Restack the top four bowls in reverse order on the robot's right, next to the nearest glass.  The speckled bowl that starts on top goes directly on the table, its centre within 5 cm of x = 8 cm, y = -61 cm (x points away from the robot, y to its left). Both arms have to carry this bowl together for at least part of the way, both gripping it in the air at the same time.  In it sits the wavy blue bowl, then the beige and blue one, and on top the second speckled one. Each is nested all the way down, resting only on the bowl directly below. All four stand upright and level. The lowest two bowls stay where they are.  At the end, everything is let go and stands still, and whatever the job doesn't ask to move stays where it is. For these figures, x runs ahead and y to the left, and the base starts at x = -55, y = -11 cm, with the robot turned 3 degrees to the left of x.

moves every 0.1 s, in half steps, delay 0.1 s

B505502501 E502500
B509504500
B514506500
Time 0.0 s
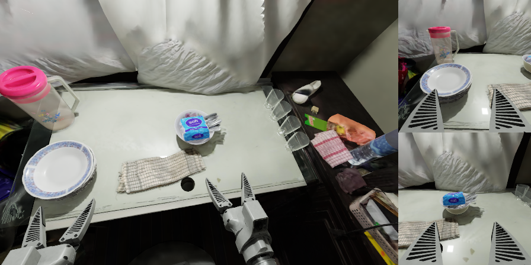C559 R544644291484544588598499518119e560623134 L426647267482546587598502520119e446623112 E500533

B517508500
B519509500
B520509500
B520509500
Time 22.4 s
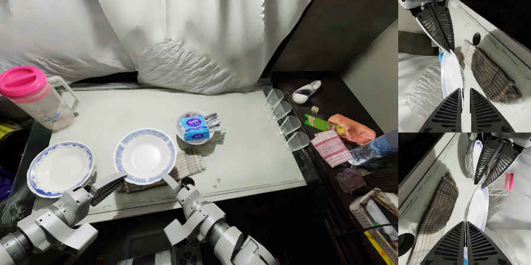C559 R491646290443549566461413531003e600603171 L460647288551550570470586459019e384599150 E500533

R496502497 L504498501
R496502497 L490488486
R498502498 L479478472
L468482467
R498502498 L468490474
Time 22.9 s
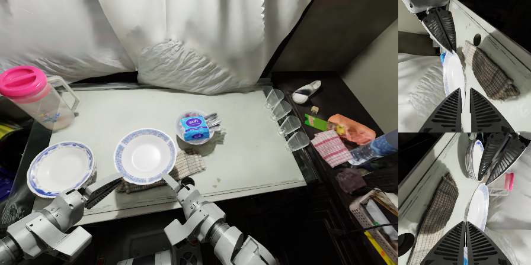C559 R491646290443549566461413531003e600603171 L457644285551550570470587460019e382598147 E500533

R499502496 L472492478
R497502495 L485496485
R498502498 L488498488
R498500498 L488496490
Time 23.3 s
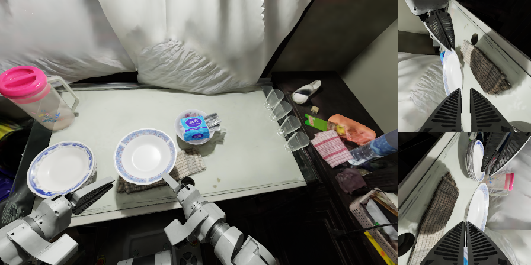C559 R491646290443549566461413531003e600603171 L453643282551550570470586460019e379596143 E500533

R496500497 L485494493
R496500497 L489494494
R496500497 L489494494
R498500498 L489494494
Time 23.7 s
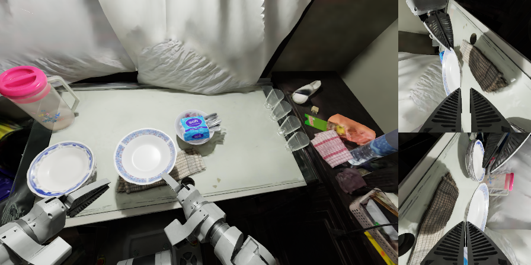C559 R491646290443549566461413531003e600603171 L450643280551551570470586459019e378595141 E500533

R498502498 L489492496
R498502498 L493492497
L498492500
L502492500
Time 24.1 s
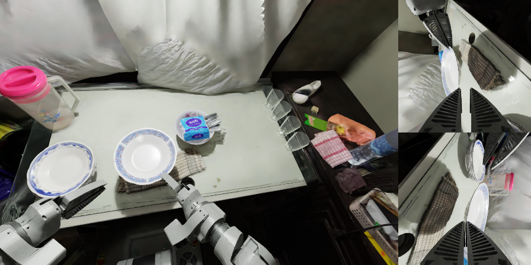C559 R491646290443549566461413531003e600603171 L448643279550551569469586459019e377595140 E500533

L502492500
L502492500
L502492500
L504490503
L504490503
L502494500
L502494500
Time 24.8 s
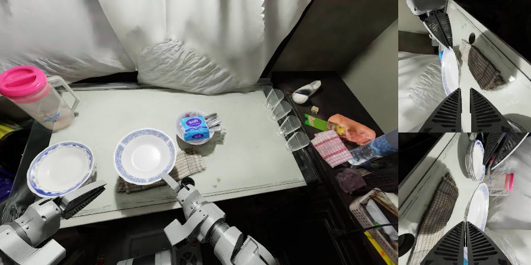C559 R491646290443549566461413531003e599604171 L448643279551551570469586459019e377594140 E500533

R498494502e498502500 L502494500
R496480509504502503498e492510499 L502494500
R496456524509502506498e484520497 L502494500
R498442534511504506498e474530495 L502496500
R508434542511506508498e467538492
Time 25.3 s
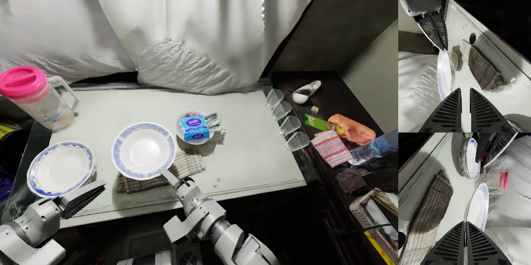C559 R490640293443545568463411528003e597606171 L448642279551551570470586459019e377594140 E500533

R527428550513510509498e462544487
R557436556513516509498e457546478
R589450558508522510498e455548471
R626470554505528507498e454548465
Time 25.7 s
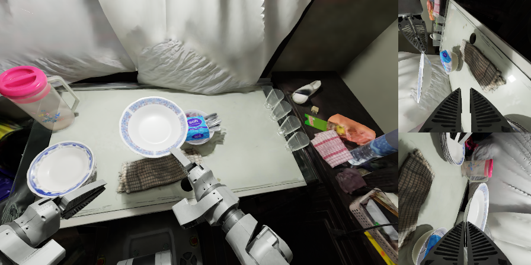C559 R497625304446535576470407522003e591613169 L448642279551550570470586460019e377594140 E500533

R660494547501534506498e455546459
R691526532495538505498e456542451
R715558514489540502498e459538447
R728584488486542499498e462534444
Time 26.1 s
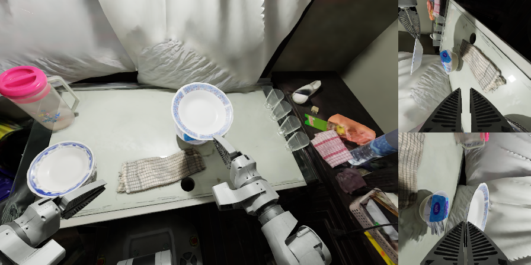C559 R536620316468532589480406526003e582622160 L448642279551550570470586460019e377594140 E500533

R727604464482542499498e466530443
R715616441480538500498e470524443
R691614426480534498498e475518448
R657604422480530498498e480514455
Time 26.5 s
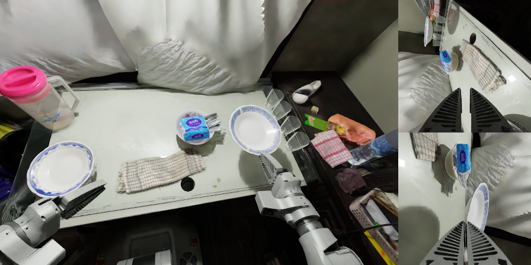C559 R582638309494542591489409541003e576627151 L448642279551550570470586460019e377594140 E500533

R617582433484522499498e486510467
R569550456490512498498e492506480
R528522481496504499498e496502491
R507506495
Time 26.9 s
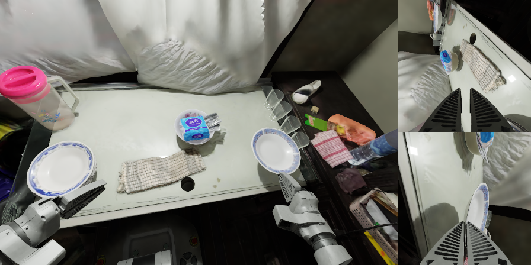C559 R602652298506550587494414550003e573629145 L448642279551550570470586460019e377594140 E500533

R504500499
R504498499
R504498499
R504496499
R504496501
R504496501
R504498501
R502498500
hold
R502496500
R502496500
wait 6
R505518497 L480500500500496500487
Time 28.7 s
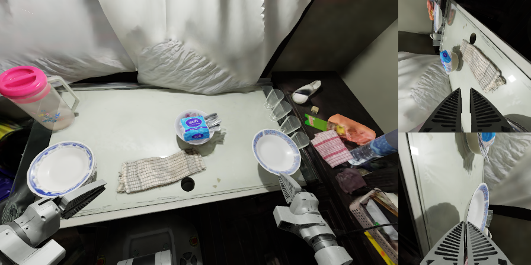C559 R603653298506550586494414550003e573629145 L448642280551550570470586460019e376594139 E500533

R505538493500502498498 L459502500500492500487
R504554491 L445508498500490500500
R498556491 L442512497500490500506
R500552492 L437514498498490502505
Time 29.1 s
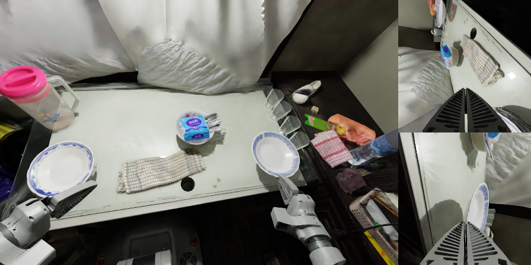C559 R605658297508549587494413550003e572630143 L440641280548549573472587459001e375593137 E500533

R495548493 L435514498498490502505
R495544495 L435512498498490500505
R494540497 L438514496498490500505
R494536497 L440514497500490502505
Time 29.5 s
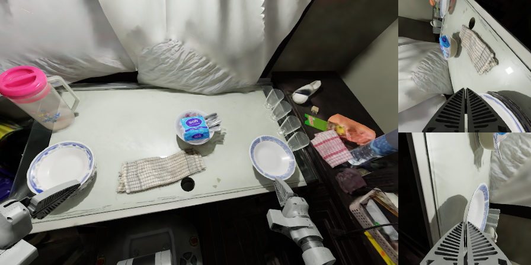C559 R605666296508549587494413550003e571630142 L428642280543549576475587457001e373591133 E500533

R494532497 L439514499500490502505
R494526497 L435516498498490502505
R494522497 L435514500498490500500
R494518499 L437512498498492500500
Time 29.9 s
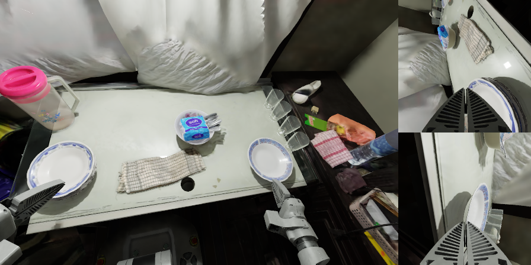C559 R605671296508549587494414550003e570630142 L418644281538550578477587456002e372590131 E500533

R494516499 L439514499498492500500
R494510499 L439512501500490502500
R494506501 L439514501500490502500
R494504501 L436516502498490502500
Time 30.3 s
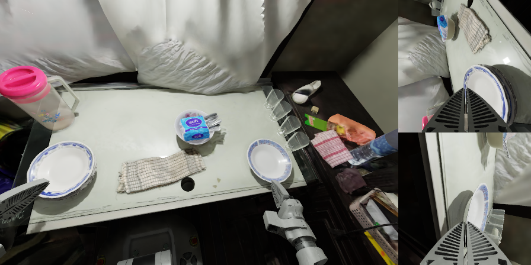C559 R605673296508550586494414550003e570630142 L405645281533550580481587454003e371588129 E500533

R492504500 L436516502498492500500
R492502500 L438512505500492500500
R494502501 L438510505500492500500
R494502501 L440512505500492502500
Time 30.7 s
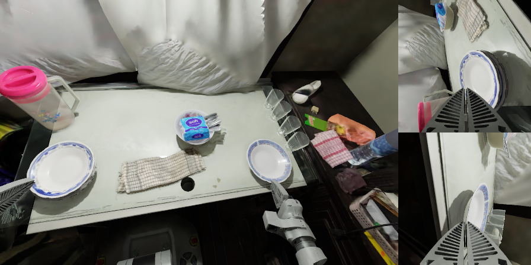C559 R605673296508550586494414550003e570630142 L393648282529550582484587453003e371587130 E500533

R494502501 L440514507500492502500
R494502501 L440520507500494502500
R494502501 L443520510500494502500
R496502501 L466512506
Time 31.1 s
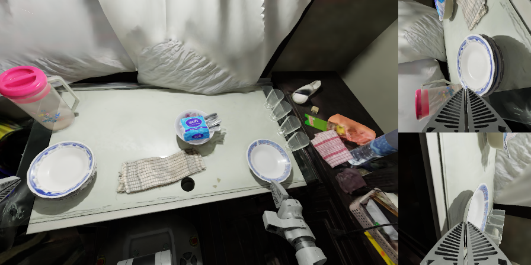C559 R605673296508550586494414550003e570630142 L381650284524550583486587452003e371586132 E500533

L474512507
L472518507500498502500
L468514508
L478512506
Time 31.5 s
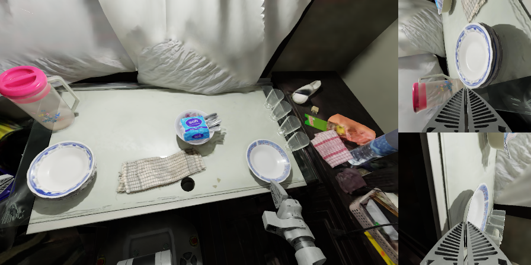C559 R604674296508550586494414550003e570630142 L374652285522550584487587452003e371586135 E500533

L485510505500498500500
L487510506
L489514504
L491512504
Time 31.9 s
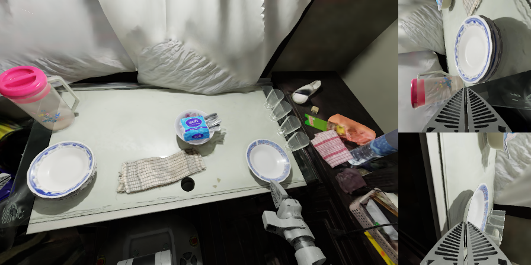C559 R604674296507550586494414550003e570630142 L371654287522549584488587452003e372586137 E500533

L491510504
L489510502
L491510502
L496510501
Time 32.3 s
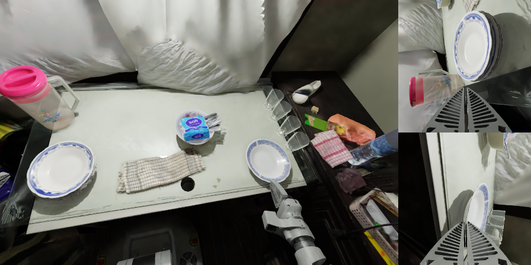C559 R604674296507550586494414550003e570630142 L369655288521549584488587452003e372586140 E500533

L498508500
L500506498
L500506498
L500508498
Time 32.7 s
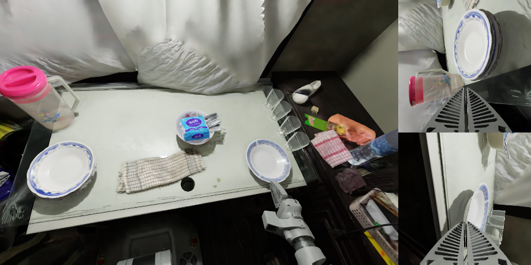C559 R604674296507550586494414550003e570630142 L368655288521549584488587452003e372586140 E500533

L501508496
L501508496
L501508496
L501508496
L501508496
L501508496
L501508496
R500498498500500500514 L508510510
R500498498500500500513 L516512523
R501498494500500500510 L522512537
R500498490 L523514539
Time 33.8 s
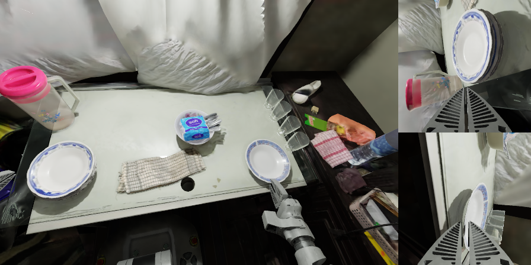C559 R604673296507549587494414550013e570631141 L371658290522550584487587452003e374587143 E500533

R501492474 L521518539
R504488460 L520522536
R502482456 L515526527
R502476456 L512526521
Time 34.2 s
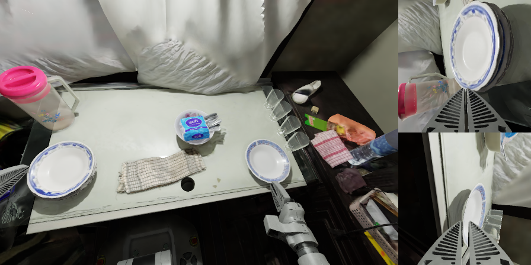C559 R604671293507549587493413549014e570631138 L375662296521550584487587452003e377588150 E500533

R501472464 L508520512
R502476470 L505512505
R503482476 L504510501
R503492484 L502508500
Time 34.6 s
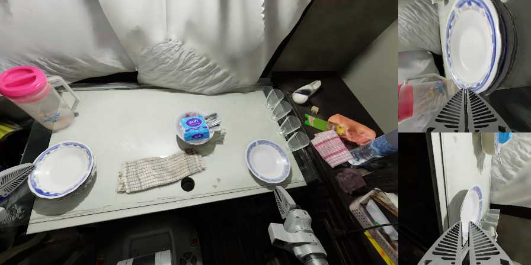C559 R604665286507549587493413550014e570630132 L376666299521549584488587452003e379589154 E500533

R503492486 L502506498
R505488487 L502504498
R505490487 L502504498
R504492489 L500504498
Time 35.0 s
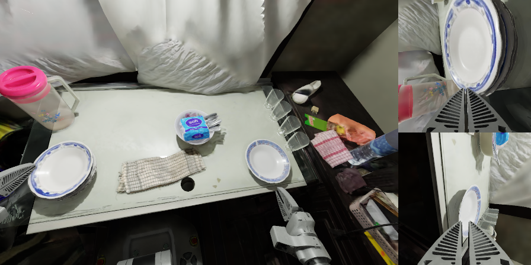C559 R603662284507549587493414550014e570630130 L376666299521549584488587452003e379588155 E500533

R504492489 L500504498
R504490489 L500504498
R504492489 L500504498
R504496491 L500504498
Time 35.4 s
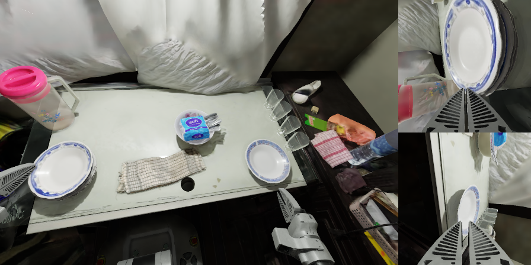C559 R603660283507549587493414550014e571630129 L376666299521549584488587452003e379589155 E500533

R503500493
R503502494
R505502495
R505502495
R503502496
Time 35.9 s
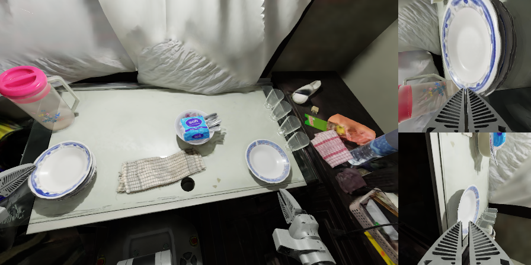C559 R604660283507549587493414550014e571630129 L376666299521549584488587452003e379589155 E500533

R503502496
R503502496
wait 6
R489500506502498500500e498502502
R453502522501494504500e491504513
R402506542500486508500e486506530
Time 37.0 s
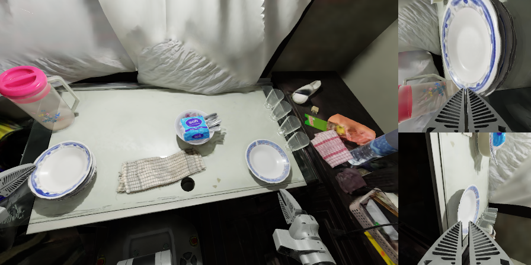C559 R602660283506549587494414550014e570630129 L376666299521549584488587452003e379589155 E500533

R355502564502480513500e479508547
R314494577503474517500e474508560
R279482580505468517500e470506572
R251468577505462515500e469504580
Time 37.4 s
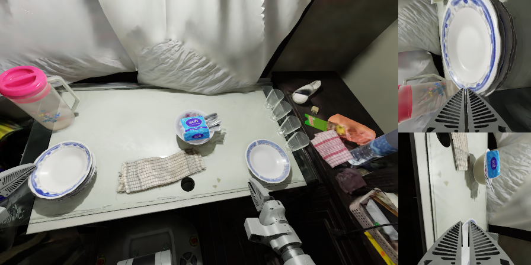C559 R569662294488549586494413549014e566631138 L376666299521549584488587452003e379589155 E500533

R229456565504458513500e465498587
R220446547504456509500e464494593
R220440526505454505500e464488593
R232442506504452501500e466480593
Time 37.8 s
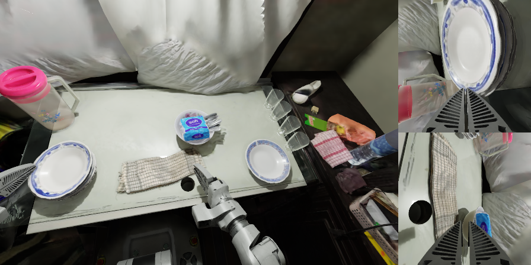C559 R513657303458546578487412546014e559631153 L376666299521549584488587452003e379589155 E500533

R252446487505454497500e470476592
R276454470506456491500e473472587
R306468459507458485500e476468581
R341480458507462483500e480466576
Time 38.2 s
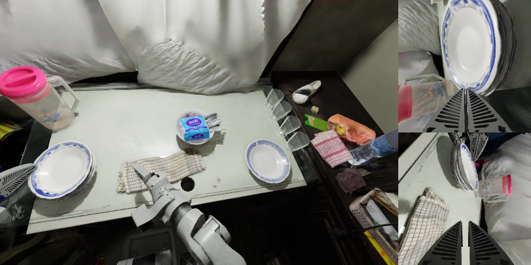C559 R462651296436548560470412538014e553627169 L376666299521549584488587452003e379589155 E500533

R372492457508466481500e483466568
R404502461508472479500e489466559
R431508468508478481500e493470549
R455510481507484483500e494474540
